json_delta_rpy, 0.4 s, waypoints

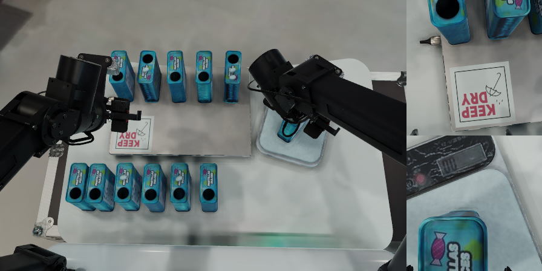R 344 -160 119, 33 -28 -90, -62 -78 1, 55. L 312 224 180, 46 -4 -89, -10 -100 -1, 51. Camera 0 1 872, 36 5 -93, 3 -100 -4

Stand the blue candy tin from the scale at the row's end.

{"right": {"position": {"x": 0.6, "y": 1.7, "z": -3.2}, "rotation": {"roll": 0.4, "pitch": 0.5, "yaw": 0.7}}, "left": {"position": {"x": 0.0, "y": 0.0, "z": 0.1}, "rotation": {"roll": 0.0, "pitch": 0.1, "yaw": 0.0}}}
